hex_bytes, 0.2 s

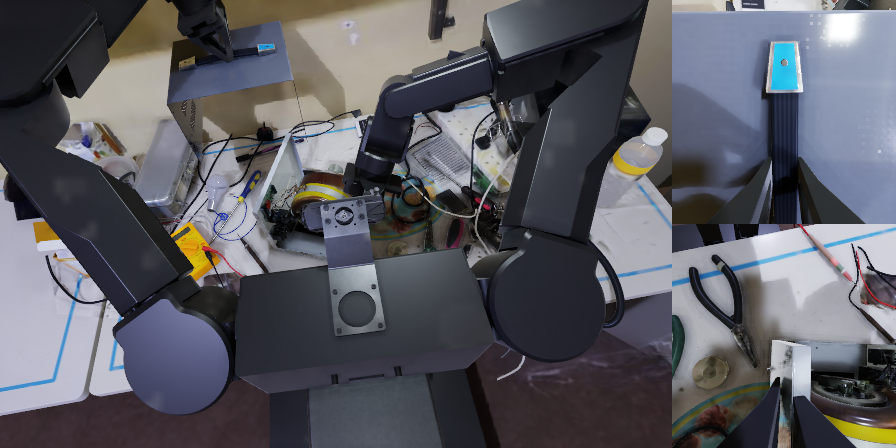R -8 569 375, -30 87 -39, -95 -24 22, 7. L -234 367 619, 23 97 5, 19 0 -98, 18. Base. Camera 697, -8 84 54, 100 9 0

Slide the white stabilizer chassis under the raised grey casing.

7B17ED7CE81B7F07D3FFF800800800800800800FFF800800800
